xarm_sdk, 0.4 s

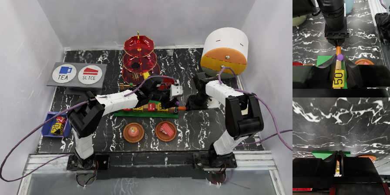R 267 -208 35, 2 6 -100, -100 5 -2, 5. L 251 -136 127, -1 -91 -42, -100 4 -5, 17. Camera -189 3 940, 51 1 -86, -1 -100 -2
right.set_servo_cartesian([267.1, -208.2, 35.2, -179.1, 3.7, -92.7])
right.set_gripper_position(48)
left.set_servo_cartesian([250.6, -136.1, 127.2, -172.9, -64.9, -98.5])
left.set_gripper_position(150)

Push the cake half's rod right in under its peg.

right.set_servo_cartesian([263.8, -194.5, 47.9, -177.4, 6.5, -92.3])
right.set_gripper_position(37)
left.set_servo_cartesian([250.6, -135.9, 127.2, -172.9, -64.9, -98.4])
left.set_gripper_position(6)
